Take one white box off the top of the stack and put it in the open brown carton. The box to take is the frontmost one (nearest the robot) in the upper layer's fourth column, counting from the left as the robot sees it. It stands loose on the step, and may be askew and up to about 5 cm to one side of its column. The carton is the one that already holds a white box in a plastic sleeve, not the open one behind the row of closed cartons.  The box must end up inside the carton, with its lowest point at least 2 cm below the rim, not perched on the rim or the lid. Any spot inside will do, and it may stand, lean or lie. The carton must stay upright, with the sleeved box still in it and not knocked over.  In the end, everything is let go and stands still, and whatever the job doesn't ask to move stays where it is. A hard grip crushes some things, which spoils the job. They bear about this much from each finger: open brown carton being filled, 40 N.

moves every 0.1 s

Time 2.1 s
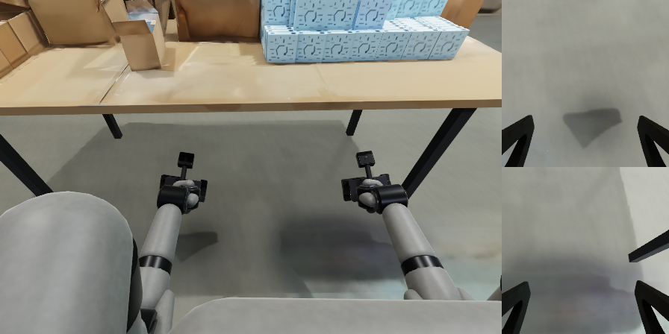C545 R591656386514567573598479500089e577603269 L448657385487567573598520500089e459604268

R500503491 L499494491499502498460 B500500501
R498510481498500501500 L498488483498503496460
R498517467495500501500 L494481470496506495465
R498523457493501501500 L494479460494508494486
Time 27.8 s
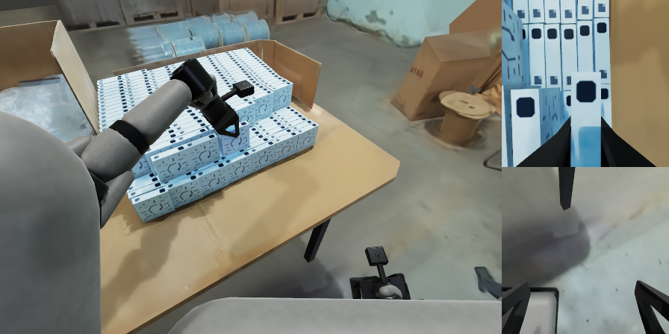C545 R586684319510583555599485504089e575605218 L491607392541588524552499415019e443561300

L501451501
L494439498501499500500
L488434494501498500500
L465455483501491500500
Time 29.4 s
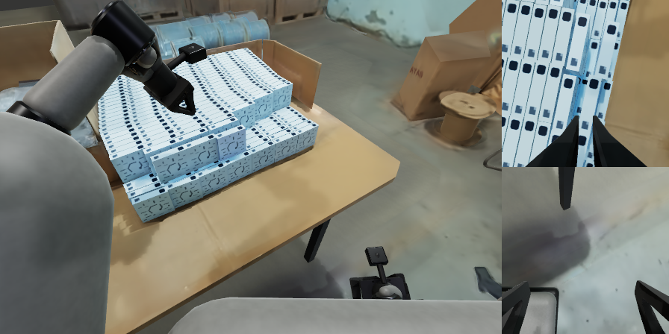C545 R586684319510583555599485504089e575605218 L467583380533588535571501430018e426555289

L511510504499507500530
L519516506499511500518
L524519507498513499500
L523516507498512499500
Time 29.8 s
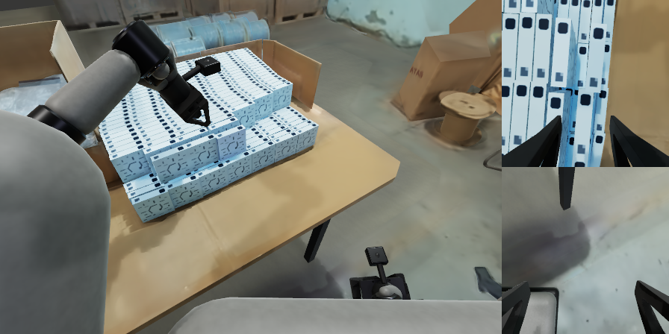C545 R586684319510583555599485504089e575605218 L473591382537589528560500420041e428555291

L518511506498509499500
L510503503499505500500
L505498501
L502496500
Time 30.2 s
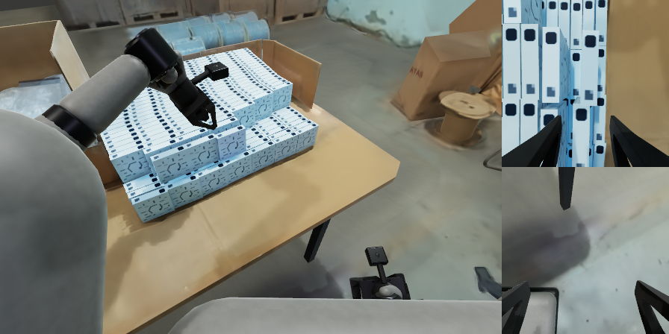C545 R586684319510583555599485504089e575605218 L476594383538589525556499417041e430554292

L503497500
L503498499
L503498499
L501498500
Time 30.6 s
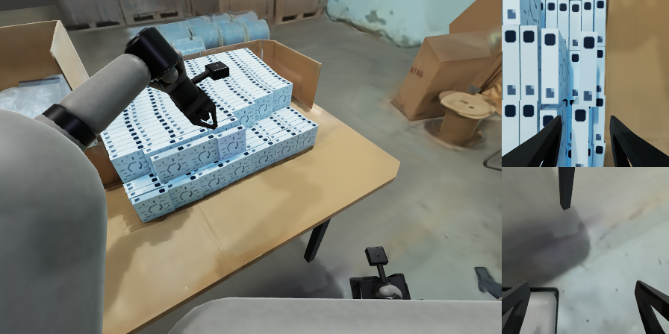C545 R586684319510583555599485504089e575605218 L477593383538589525556499417041e430554293

L501498500
hold
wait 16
L506502503500501499493
L511506506501501499493
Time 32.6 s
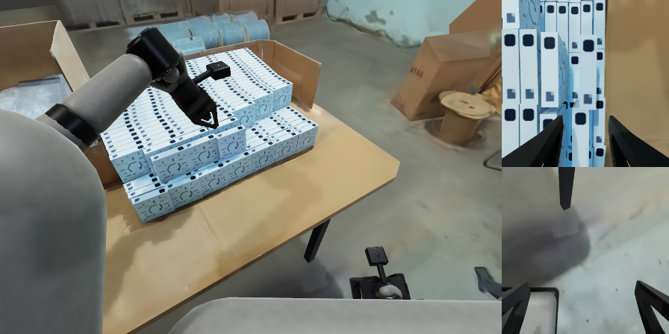C545 R586684319510583555599485504089e575605218 L478594384539589524555499416036e431555293

L516510508501501499495
L517513510
L512514508501500500500
L508511506
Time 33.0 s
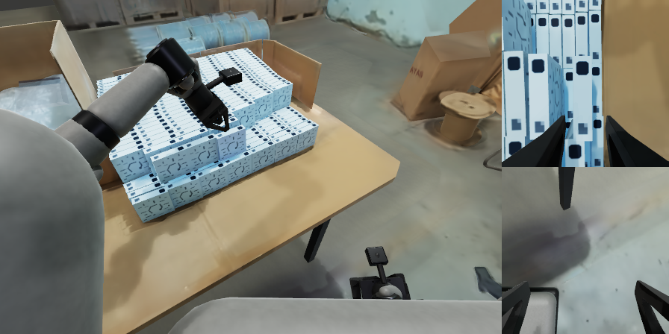C545 R586684319510583555599485504089e575605218 L484598386541588524553498415034e435558296

L502506504
L499504501
L498501501
L498500501
L498500502
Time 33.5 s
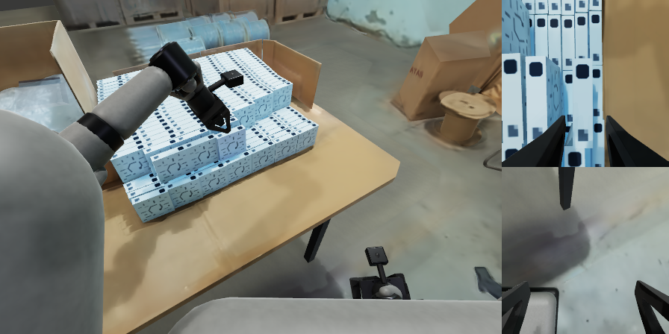C545 R586684319510583555599485504089e575605218 L485600387541588524553498415034e436559296

L498500502
hold
hold
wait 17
L501503501
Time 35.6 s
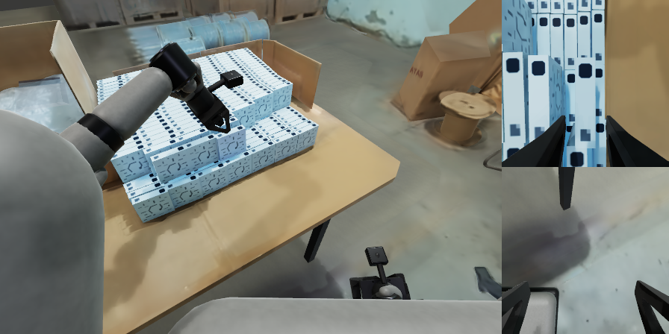C545 R586684319510583555599485504089e575605218 L484600388540588525554499416034e436559296

L503508502
L505512503
L507514503
L508514503
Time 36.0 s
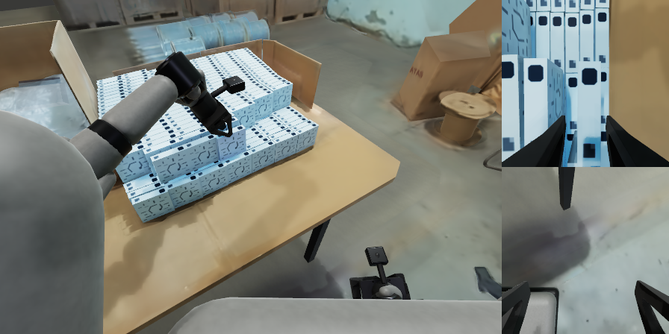C545 R586684319510583555599485504089e575605218 L485605389540588525554499416034e438561297

L509514503
L508512502
L508511502
L504506501
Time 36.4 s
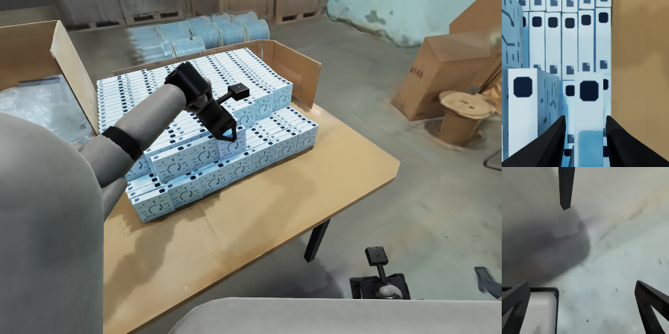C545 R586684319510583555599485504089e575605218 L488610390540588525554499416034e441564298

L502501500
L501498500500500500477
L501498500500500500477
L501498500500500500489
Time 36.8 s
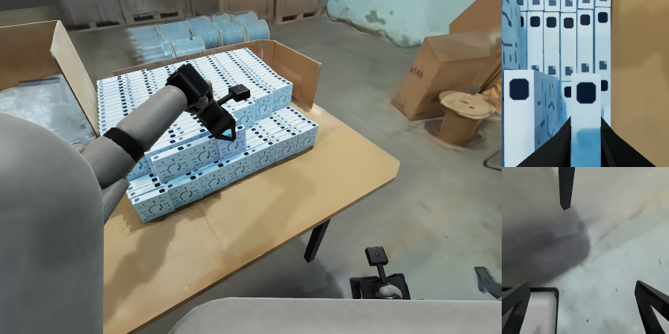C545 R586684319510583555599485504089e575605218 L488611390540588525554499416018e441564298

L501498500500500500493
L501498500500500500493
L501498500500500500493
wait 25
L500492500
L500484500
L502470501
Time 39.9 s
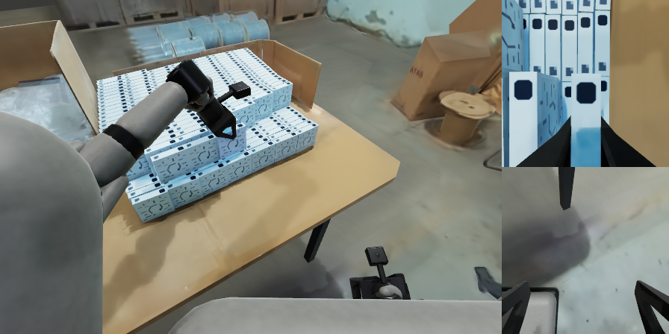C545 R586684319510583555599485504089e575605218 L489608390540588525555499416019e441562299

L503460501
L502450502
L502446502
L494445498501499500490
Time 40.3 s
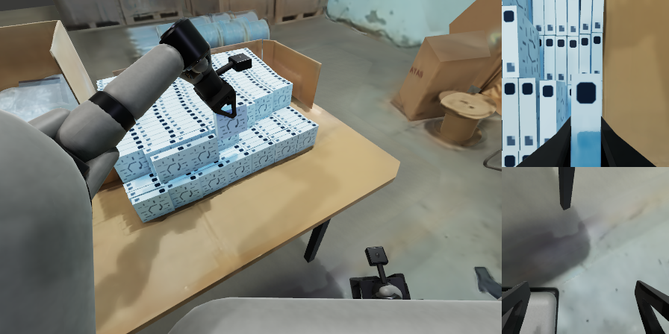C545 R586684319510583555599485504089e575605218 L489589391540588525555499416019e439553300

L488446493501497500490
L464468482501490500490
L446487473501485500490
L434508466499482502490
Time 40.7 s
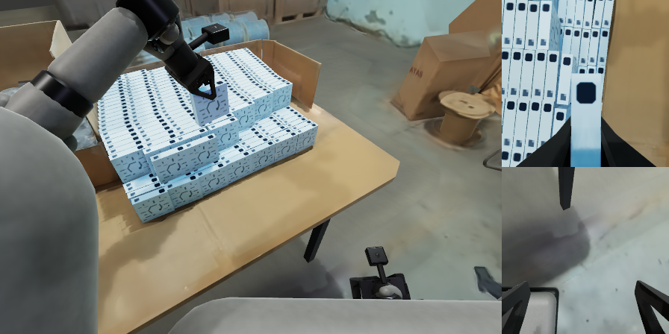C545 R586684319510583555599485504089e575605218 L479575385537587533564501423019e432549296

L434516464498481502490
L438511465500482502490
L438510466500483502490
L440512464499483501504e475502457
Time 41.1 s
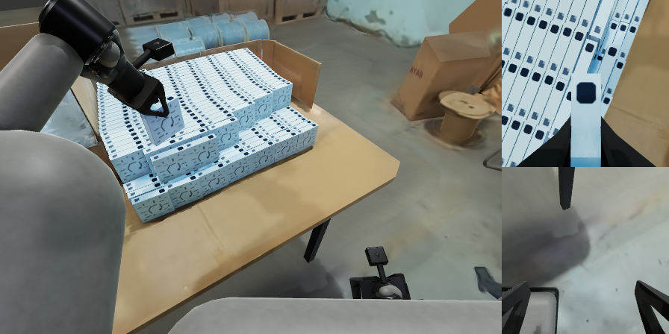C545 R586684319510583555599485504089e575605218 L450579370526587542583502445019e419556278

L438512463498482502500
L437510463498482503490
L437512463498482503490
L442516462498482501504
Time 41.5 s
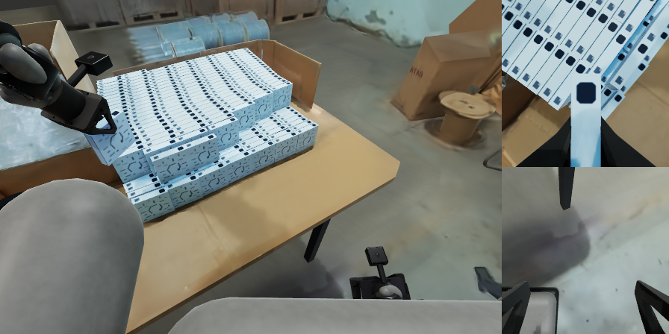C545 R586684319510583555599485504089e575605218 L425580356512587548595504468018e412558262

L441516462498481501500
L442516462497481501490
L442515462497481502490
L443514462497481502504
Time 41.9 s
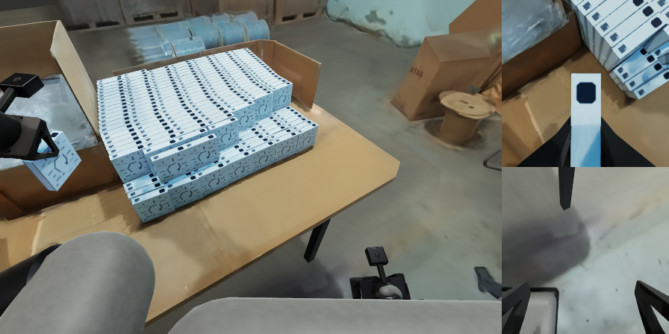C545 R586684319510583555599485504089e575605218 L403583344499587549600506492018e412561249

L443513462498481501500
L443512462498481501490
L442511463499480502490
L442510463499480502504
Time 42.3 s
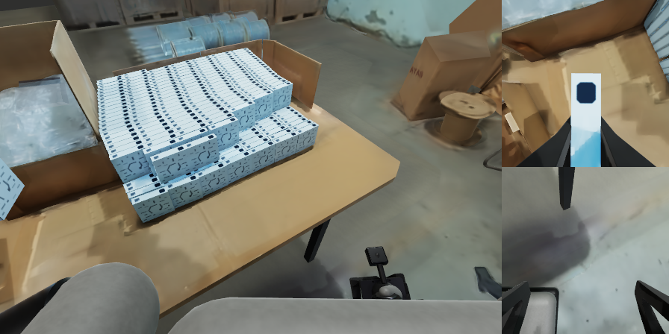C545 R586684319510583555599485504089e575605218 L377588327483588544597508523018e413564240

L442508462499480502500
L443508462500479501490
L446508463500480501490
L451507467500482501504
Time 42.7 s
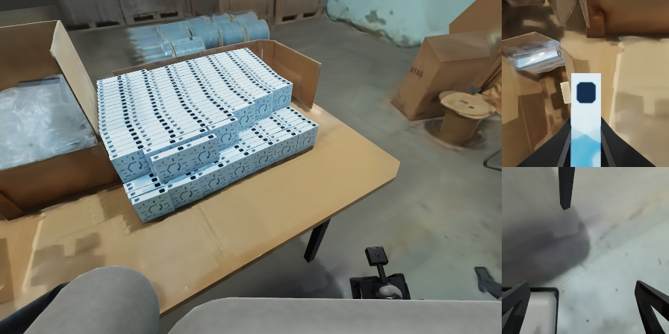C545 R586684319510583555599485504089e575605218 L356592313471588537588509547018e414566238

L458505472501484501500
L468503479501488501490
L475501484501490501490e498494500
L487499493500495501504
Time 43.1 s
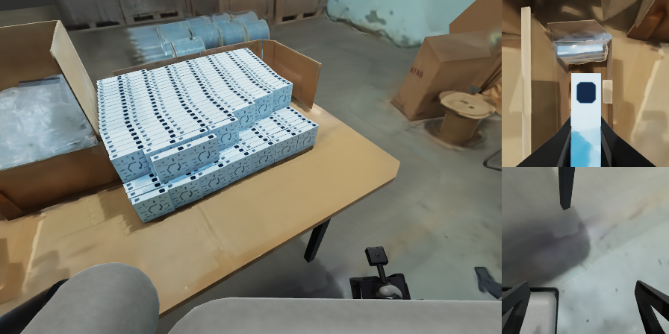C545 R586684319510583555599485504089e575605218 L342595303465588531577508563018e414565239

L496498498
L499495502501501502490
L499495501
L499496501
